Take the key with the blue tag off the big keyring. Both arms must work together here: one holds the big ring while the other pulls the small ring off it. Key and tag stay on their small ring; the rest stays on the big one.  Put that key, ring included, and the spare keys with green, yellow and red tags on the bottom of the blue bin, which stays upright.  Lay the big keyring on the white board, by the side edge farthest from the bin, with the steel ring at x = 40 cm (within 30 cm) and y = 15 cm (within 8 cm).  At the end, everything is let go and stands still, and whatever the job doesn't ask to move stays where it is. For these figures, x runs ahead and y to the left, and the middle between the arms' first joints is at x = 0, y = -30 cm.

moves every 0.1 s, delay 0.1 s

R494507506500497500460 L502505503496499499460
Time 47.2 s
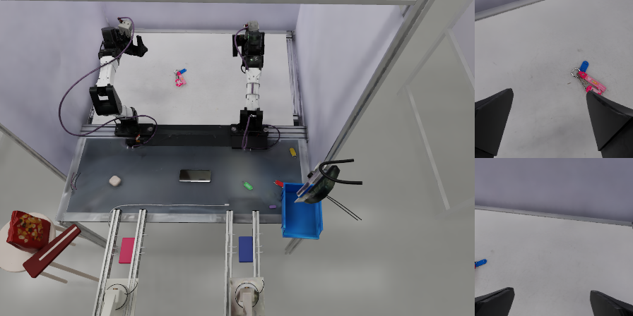C563 R508768537481534592598505519086 L373784554540539583591494459085

R488513511501493499460 L505510505493498498460
R480522519501489499460 L508517509488497497460
R472523525503485499481 L511518511486495497468
R468521528506482498486 L511514513486494497473
R466517528508481498495 L512510515487493497486
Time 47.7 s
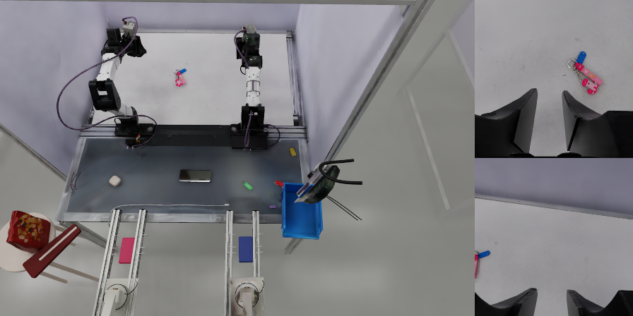C563 R503778541474539588596506526031 L376793556539550577592486462022

R465514528510481499500 L512509515487492498500
R463512527511481499500 L512511515487492498500
R462513526511481499500 L513513515486492499500
R461513525511481499500 L513514515486491500500
R461513525511481500500 L514514515486491501500
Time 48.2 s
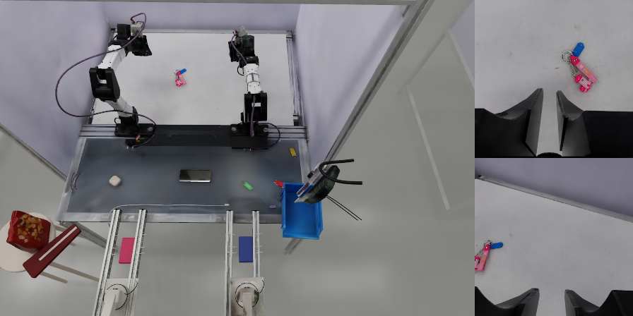C563 R491790550456538582589505545029 L382802560535565568594478473015

R461513523511481500500 L516515515486491502500
R460513521511481500500 L516515515486491503500
R459513520511481500500 L516516515486491503500
R458513518511481501500 L517518514487490505500
R458514517511481501500 L518519513487490506500
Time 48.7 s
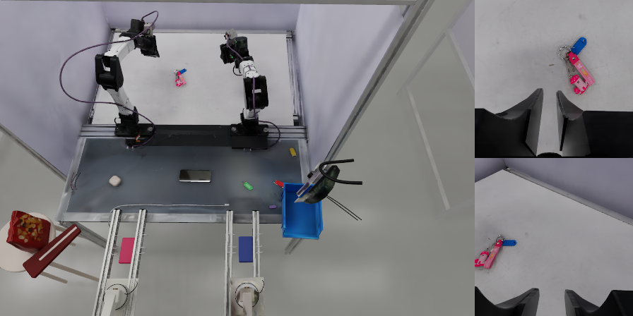C563 R478801558441535572578503562029 L389811565527579555596477485015

R458514515511481501500 L519519513487490507500
R457513514511481501500 L519522513487491508500
R456513513511481502500 L517526511487491509500
R456513512512481502500 L516529509487491510500
R455511512512481503500 L514533507487492510500
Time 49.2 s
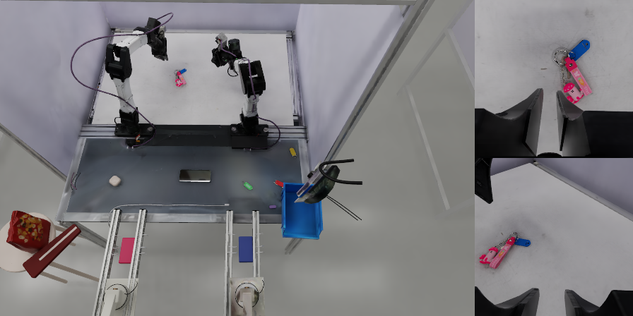C563 R464814563428534560564501577029 L398823569516590541599484496015

R455507512513481503500 L511534506488493510500
R454503513513481504500 L509536505488494510500
R453500514514481504500 L504523503492495507500
R452501512514481505500 L501508502496497505500
R455503510513482504500 L499495501499498503500
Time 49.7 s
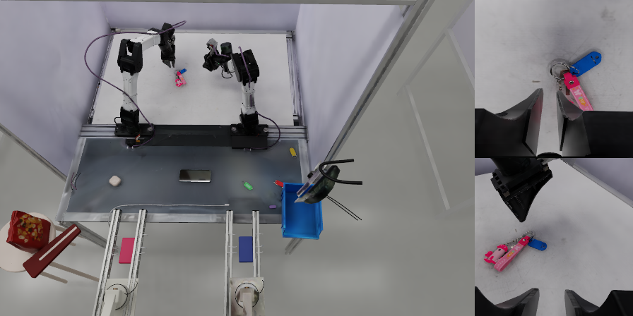C563 R450826566417531546548499588029 L402839571504596527600495503015

R465498507511486504500 L499489503
R470496506510488504500 L500490504
R473493505510489504500 L500492503
R473494505509489504500 L501493502
R475497503508490503500 L501495502
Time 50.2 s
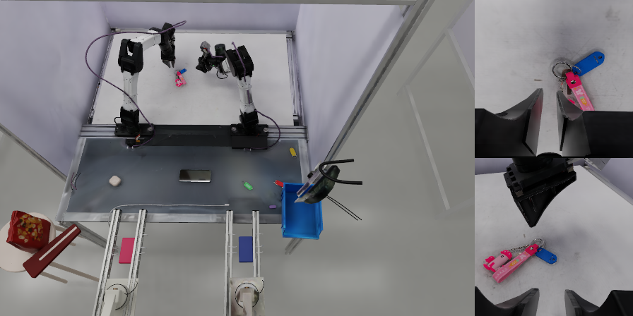C563 R439831567411527536536495593029 L402838571502596527600497505015

R479496502507491503500
R482494502507492503500
R483493503507493503500
R483494503506493503500
R483495502506493503500
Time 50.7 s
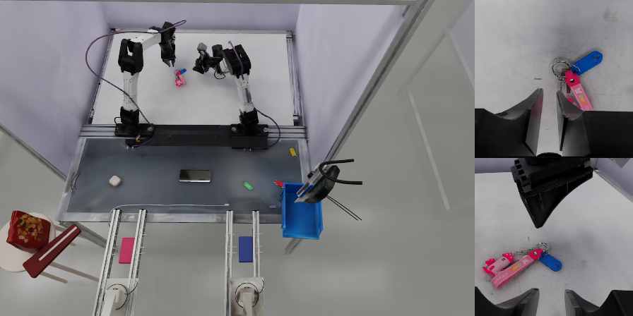C563 R434834568408526531530493595029 L402837571501596527600497505015

R483495501505493503500
R486493501505495502500
R488491501505495502500
R490490502505496502500
R492490502505496502500
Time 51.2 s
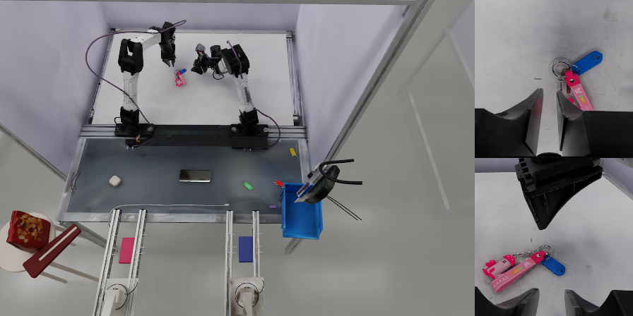C563 R432835568407525528527492596029 L402837571501596527600497505015

R492491502504497502500
R492491502504497502500
R493493501504497502500
R495496500503498501500
R498499499
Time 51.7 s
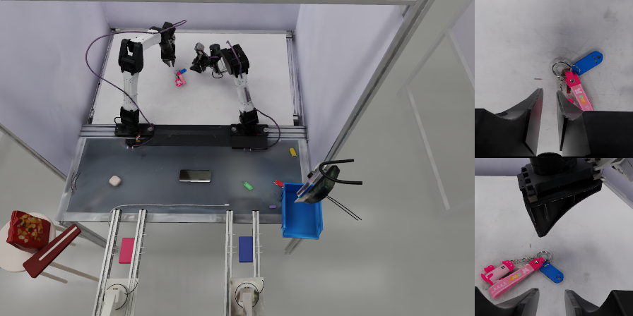C563 R430833568406523527525489596029 L402837571501596527600497505015

hold
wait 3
L501504500500499500500
L501508500499498500500
L501517501498496500500
L502524500496495501500
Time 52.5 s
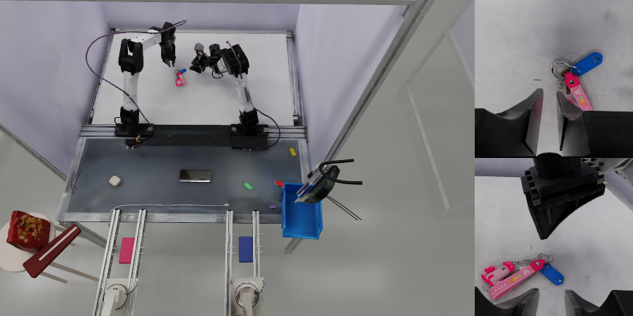C563 R430832568406522526524488596029 L402838572501596526600497506015

L501520500497495501500
L501518500497496501500
L502513501499496500500
L502510502500497500500
L502511501499497501500
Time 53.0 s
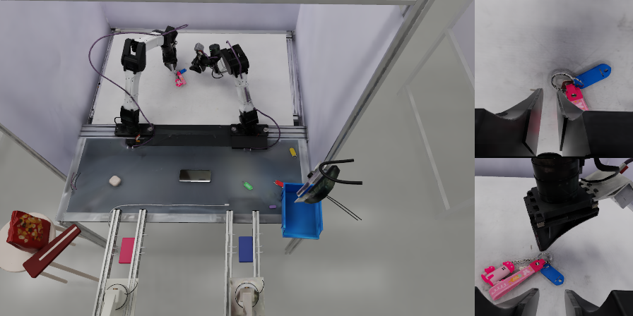C563 R430832568406522526524488596029 L403845571499598522599498510015

L501511500
L500508499
L500507499499499501500
L500507499
L500509499498500502500
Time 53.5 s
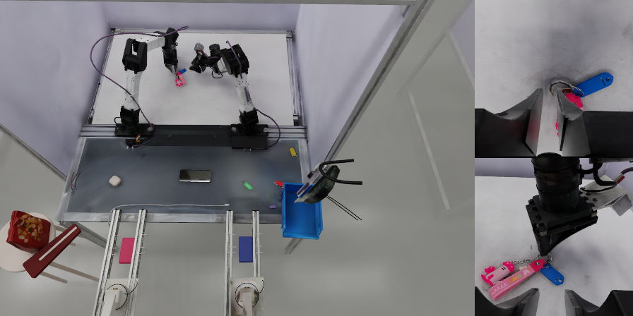C563 R430832568406522526524488596029 L403848572499598521599499512015

L500511499
L500508499
L499504497
L499504497
L499504497
L499504497
L499504497
L499504497
L499504497
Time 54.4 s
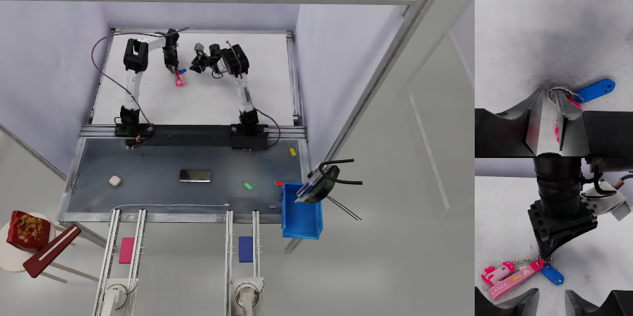C563 R430832568406522526524488596029 L403850572498598520599500512015

L499504497
L499503497
L499504497
L499503497
L499503497
L499504497498500500485
L499503497498500500485
L498504497498500501492
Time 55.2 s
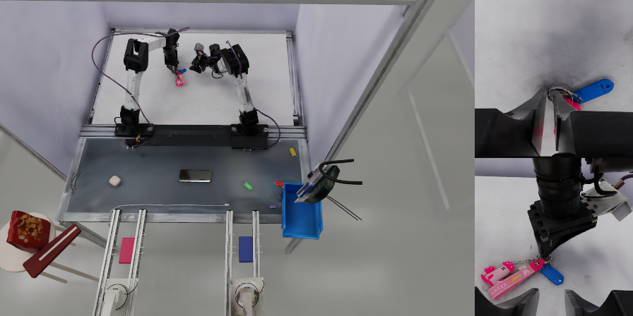C563 R430832568406522527524488596029 L403850572498598520599500512008

L497503497
L497503497
L497503497
L498499497
L498496497
L498487497
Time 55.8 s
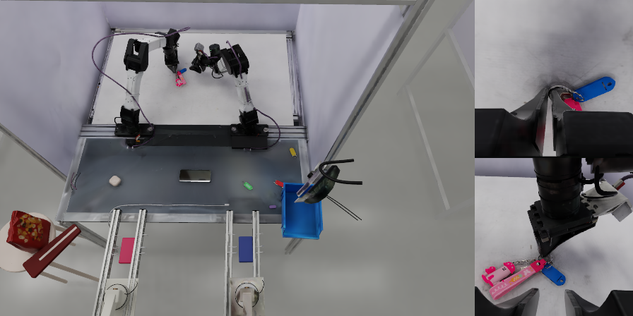C563 R430832568406522527525488596029 L404850572498598520599500512004

L498477497
L499467498
L501458500
L502454504503500498497
L502453503504500498497
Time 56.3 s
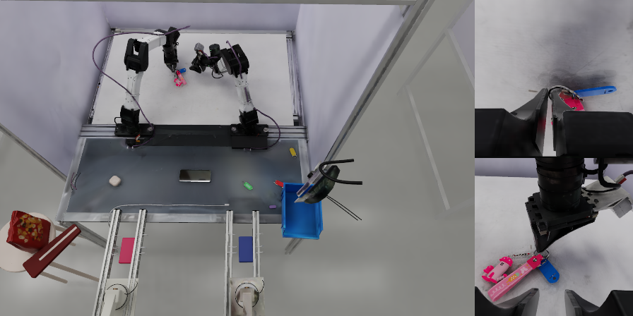C563 R430832568406522527525488596029 L403846571495599515599503512004

L501458502504500498497
L502461502504500498497
L502465503505500498497
L502468504505500497497
L502473504506500497497
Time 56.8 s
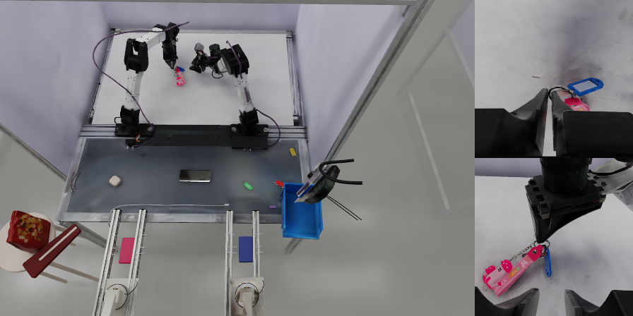C563 R430832568406522527525488596029 L403840570495599514599504512004

L502474505506500497497
L504474506506500497497
L504474506506500497497
L504475506506500497497
L503478505506500497497
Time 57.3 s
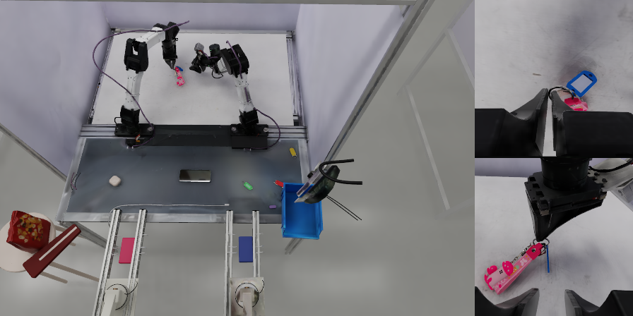C563 R430832568406522527525488596029 L403839570495599513599504512003

L502484504505500498497
L502493502
L501502501
L501507501
L500507501
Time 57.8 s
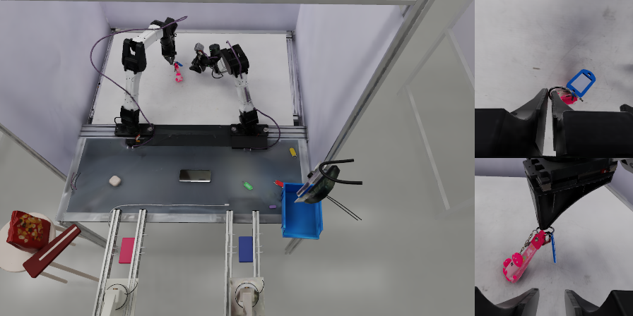C563 R430832568406522527525488596029 L403832571497598519599501513003

L500506501
L500506501
L500506500
L500506499
L500506499
L500506498
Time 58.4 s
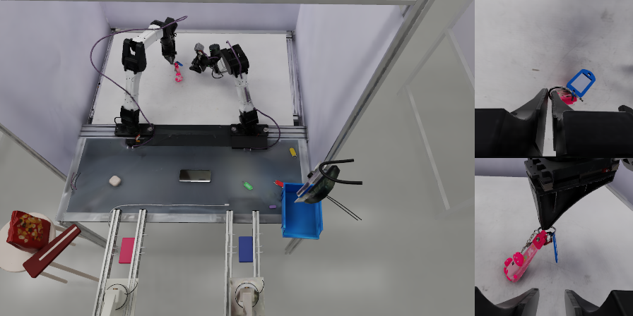C563 R430833568406522527525488596029 L403832572497598520599500513003

L499506498
L499506498
L499506498
L499505497
L499505496
L498504495497500501497
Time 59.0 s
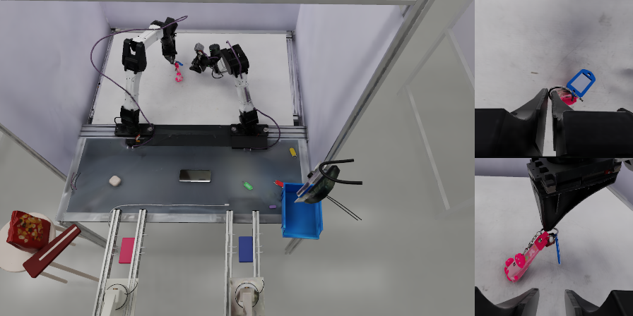C563 R430833568406522527525488596029 L404833573498598521599500513003

L498503495497500501497
L498503494497500500497
L500502495
L500501495
L500502495
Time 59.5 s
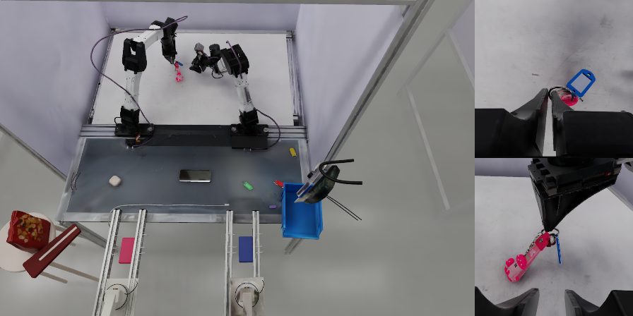C563 R430833568406522527525488596029 L403833573497598522599500513003

L500501495
L500501495
L501501495
L500501496
L500501496
L500501496
R495502503500498500500 L501501496
R489504505499497500500 L501501496
R478508510499495500500 L500501496
R467510514500493501500 L500501497
R462511512500493501500 L499501497
R463510508500494501500 L500498504
R469507505500495501500 L501494514506500501497
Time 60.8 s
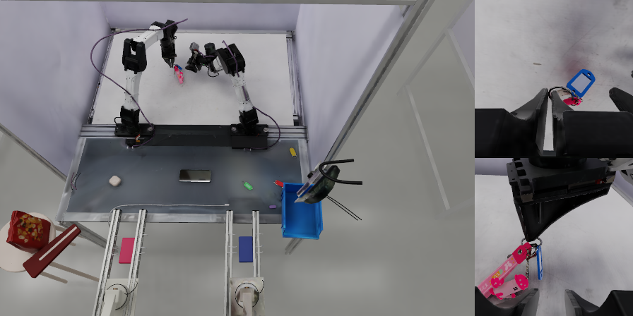C563 R421836572405523522520489597029 L403835568497599513599501513003

R473503507 L501493516507500501497
R478502508 L501493516507500500497
R481502508 L501493515507500500497
R487502506 L501493514507500500497
R492502505 L501494511506500500497
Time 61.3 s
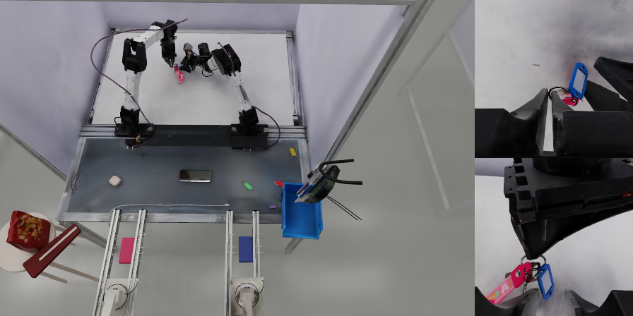C563 R413838573404522518516488598029 L403835569497599514599501513003

R495501505 L500495508504500500497
R496500506 L500496504
R496500506500501500472 L500496501
R497500505500501500472 L500498500
R498501502499501500483
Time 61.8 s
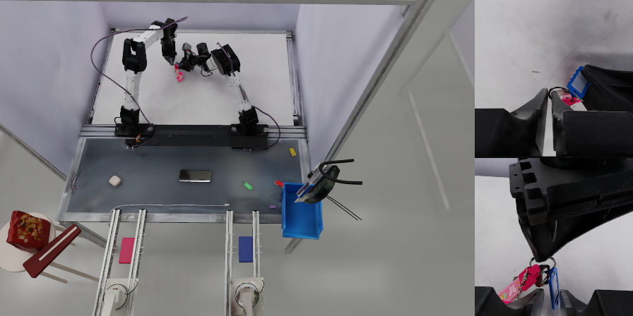C563 R411838574404522519517488598010 L403834572497598519599500513003

L500499498
L501499497
L501499497
R502500501 L501499497
R504500501 L500499497
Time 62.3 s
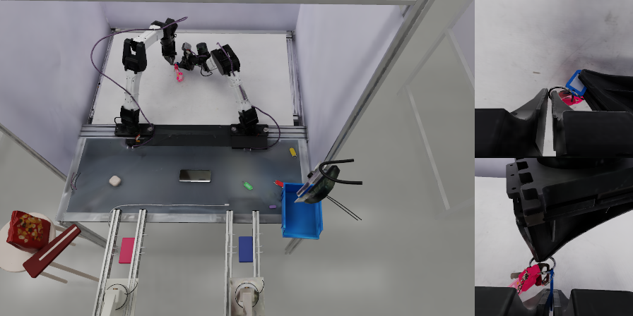C563 R411838574404522519517490598002 L403834572497598519599501513003

R509500501 L501499497
R514500501 L500499497
R519500501 L500499498
R521500499 L500499498
R526498499 L500499498
R531496500 L499499498
R540491500 L498499499
R547486502 L496499499
R554480503 L492499501501499503497
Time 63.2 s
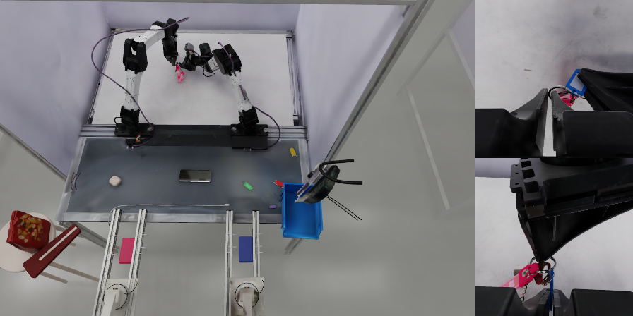C563 R414838573404521517515490598002 L406834571500598518599498511003

R560475504 L486499503501498505497
R556475506 L479500504501496507497
R553472503501505499499 L478501503500496507497
R539471489501504499499 L492500503501498502497
R534474473498505498499 L506500501
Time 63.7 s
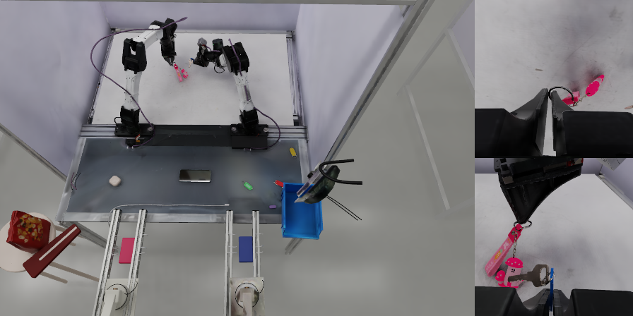C563 R434834577406524524523492597002 L401834571495598518599503514003

R536473469497508497499 L513500499501502497497
R542473473496511496499 L512500499501502497497
R535479483497510497499 L510500500501501497497
R538482485496512496499 L510500500501501497497
R539487481494513496499 L509501500500501497497
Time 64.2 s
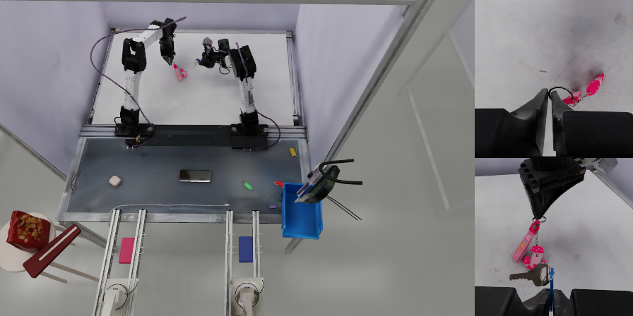C563 R444825567409528531530494595002 L401834572494598518599503514003

R544489472491515495499 L506501499
R536487479494512496499 L504502499
R536485479494513496499 L503503499
R537489477493513496499 L503503499
R544493469490515495499 L503503499
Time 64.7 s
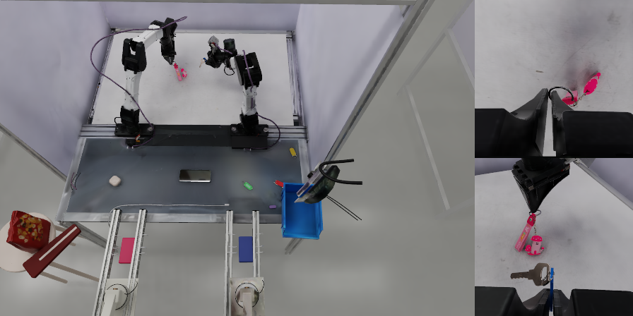C563 R455818561416534541543498590002 L402833572496598520599502513003

R536494475492512496499 L502503499
R535493474492513496499 L502503499
R535496471491513496499 L502503499
R539499466489515495499 L502502499
R534498472491513496499 L501502499
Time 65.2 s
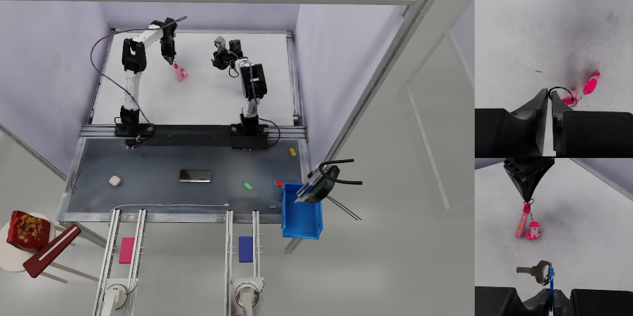C563 R467813552424541551556501583002 L402833572496598520599501513003

R530500474492511496499 L501502499
R526506476491510496499 L501502499
R524507477491509497499 L501502499
R522505479493508497499 L501502499
R519505481494507498499 L501502499
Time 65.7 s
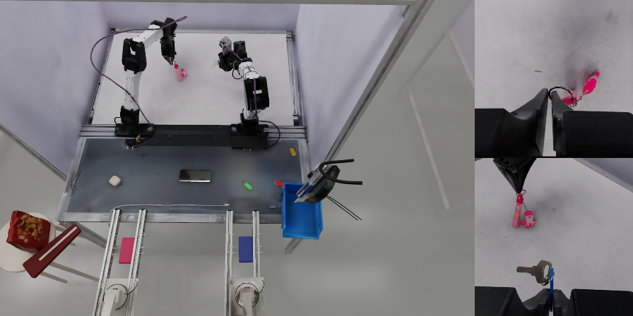C563 R475808545433547557566503575002 L402833572496598519599501513003

R516505484495506498499 L500502499
R515505486495505499499 L500502499
R514504487496505499499 L500502499
R513503488497505499499 L499502499
R512501489498505499499 L499502499
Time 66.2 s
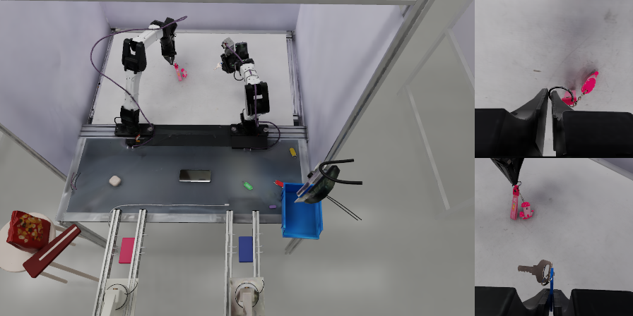C563 R479808541437551558570506571002 L403833572497598519599500513003

R510501491499504499499 L499502499
R509502493 L499502499
R507503495 L499502499
R506502496 L499502499
R506501497 L499502500
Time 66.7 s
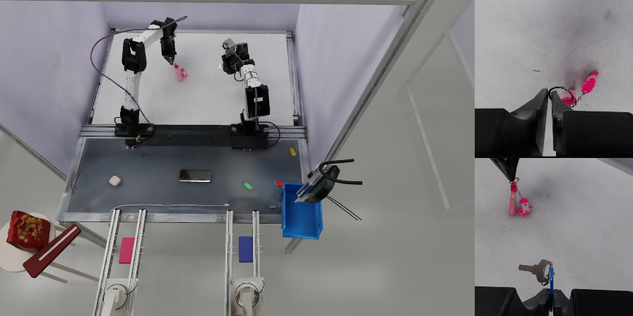C563 R481808540439553559572506569002 L403833572497598519599500513003

R505501497 L499502500
R504501497 L499502500
R502503497 L499502500
R501505498 L499502500
R500504499 L499502500
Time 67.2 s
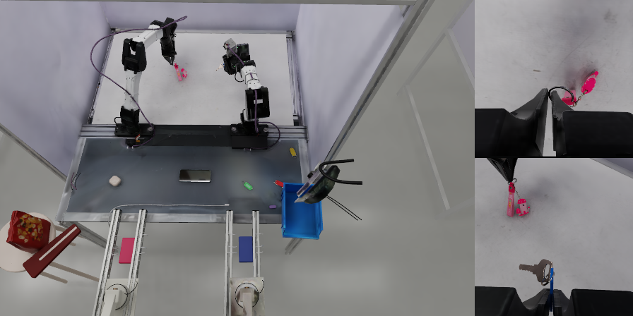C563 R482808539440553560573505568002 L403833572497598519599500513003

L499502499
L499502499
L499502499
L499502500
R507499502499503501499 L489502501
R516498505498507501499 L480502503
R527497506497513501499 L466502505
R533496506497516501499 L455502505
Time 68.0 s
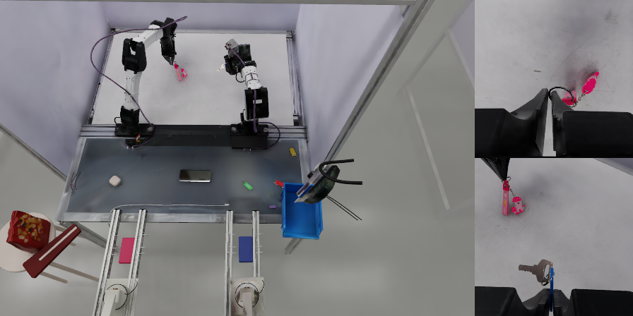C563 R484809539442553562575506566002 L403833572497598519599501513003

R532495505497516501499 L451500506
R534493504497518501499 L447493509503501500497
R536492503497519501499 L446487512506502500497
R535491503498518500499 L449483512507502500497
R536489502498519500499 L447479511508502500497
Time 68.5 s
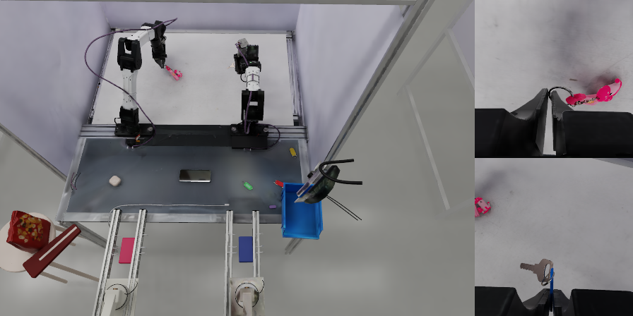C563 R498809541456556570588511546002 L386840571497599510599502514003

R537488502499519500499 L446476510510503500497
R536487501499518500499 L448474509510503500497
R537485500500519500499 L446473509511503501497
R538484498500520500499 L446474511511503501497
R534485498500518500499 L451476509511503501497
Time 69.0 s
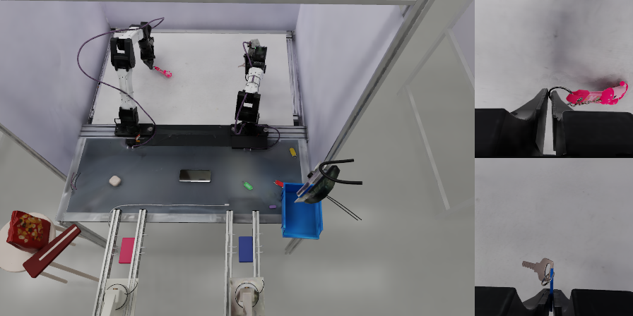C563 R512809540473559576596514524002 L370842571498600509599501514003

R537485496499520501499 L449479508510503502497
R539485494499521501499 L447481508510502502497
R534486494500519500499 L455479509511502502497
R535485491500520500499 L452482510510502502497
R536485489500521500499 L451486509510503503497
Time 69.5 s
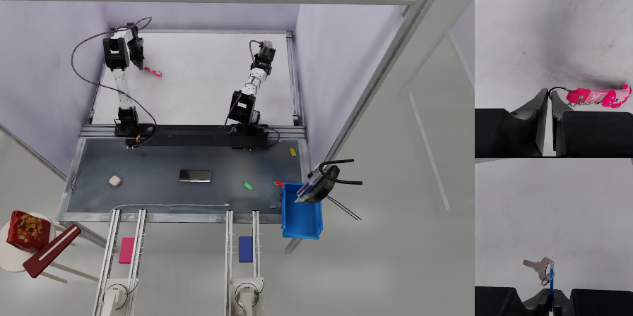C563 R525808537491561579599516499002 L355844571499599510599499515003

R531485490500518500499 L458485509509503503497
R533485488500519500499 L454490508509502503497
R534485485499520500499 L451495506507502503497
R530486487500518500499 L457495506507502502497
R533485483500520500499 L454499504506502503497
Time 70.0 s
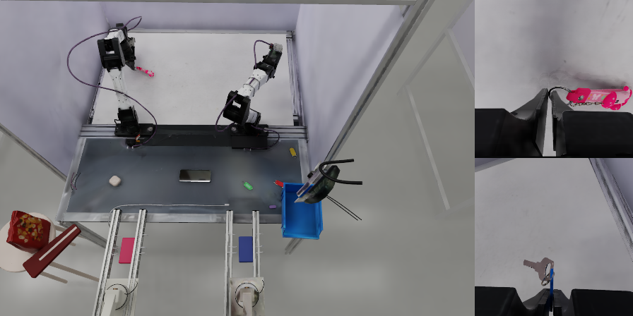C563 R537807532509563577595518475002 L343845572499599514599499514003

R533486480500522500499 L454501504506502503497
R538485474500526500499 L457499506506502503497
R540484471500528500499 L458498505506502503497
R538484469499528501499 L462496506506502503497
R536484467499528501499 L464492510507502503497
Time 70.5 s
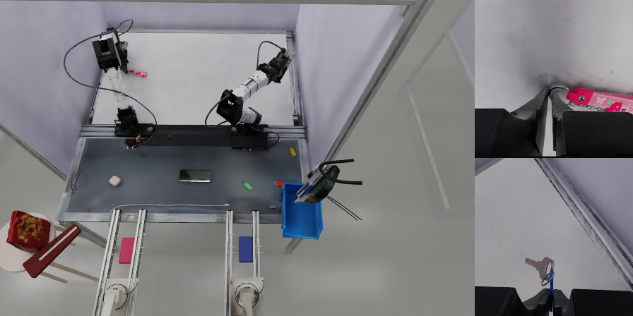C563 R550806523529565571583520448002 L331850570501599512599498514003

R533485465499528501499 L465491511507501504497
R530486463499528501499 L463494511507501504497
R528486461500528501499 L467494508506501505497
R526485460500528500499 L471494507506501505497
R524485459500528500499 L474494507505500506497
